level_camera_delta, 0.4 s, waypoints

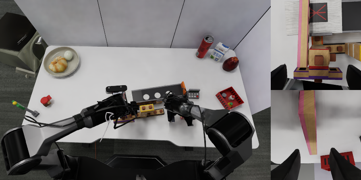R 276 799 239, 63 78 5, -5 -2 100, 35. L -66 681 220, -2 96 26, 99 0 10, 77. Camera 859, -1 91 42, 100 1 0

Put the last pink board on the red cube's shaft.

R529533498498499497501 L500500500500500500501
